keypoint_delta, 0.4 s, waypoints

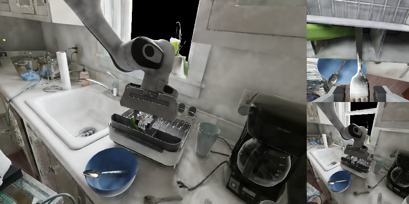R -3 284 427, -18 86 -48, 93 0 -36, 34. Camera 483, 5 42 90, 99 -11 0

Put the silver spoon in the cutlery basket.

R502451508499504509507504506
